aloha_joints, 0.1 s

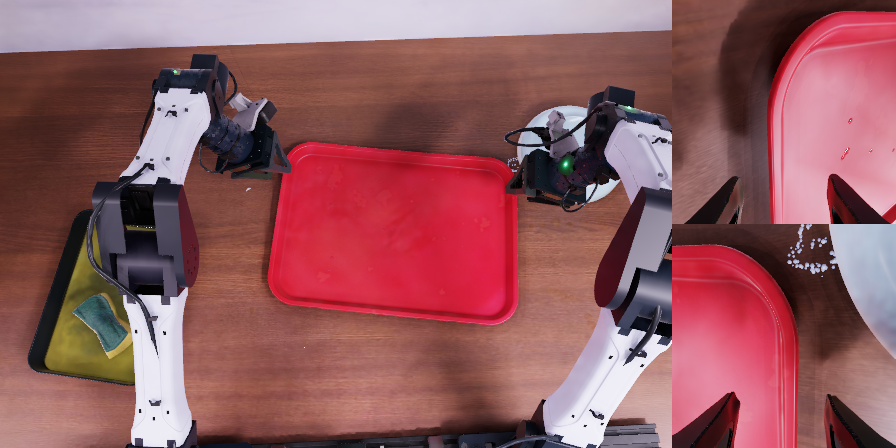R joints -18 124 91 -56 -24 -7, 412 -301 44, 13 39 -91, -13 -91 -40, 40. L joints -6 145 124 -72 35 3, 469 113 45, -8 -57 -82, -11 -81 57, 40. Camera 29 28 902, 37 -1 -93, -4 -100 0
[-0.097, 2.525, 2.170, -1.252, 0.607, 0.059, 0.42, -0.310, 2.159, 1.583, -0.984, -0.421, -0.129, 0.42]

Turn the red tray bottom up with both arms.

[-0.105, 2.517, 2.085, -1.178, 0.604, 0.044, 0.42, -0.316, 2.175, 1.544, -0.937, -0.425, -0.130, 0.42]
